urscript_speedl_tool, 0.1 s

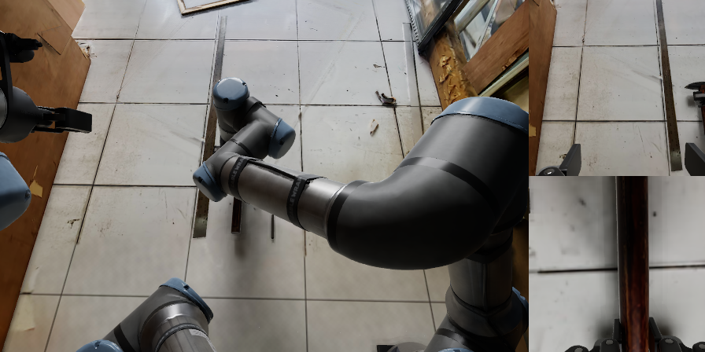R -74 854 481, 0 100 0, -100 0 3, 25. L -338 462 336, -1 88 47, 100 2 -1, 88. Camera 892, -1 89 47, 100 1 0

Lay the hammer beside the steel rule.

speedl(in_tool([0.001, 0.001, 0.022, 0.00, 0.00, 0.00]), a=5) # right
rq_move(255) # right
speedl(in_tool([0.000, 0.000, 0.000, 0.00, 0.00, 0.00]), a=5) # left
rq_move(1) # left
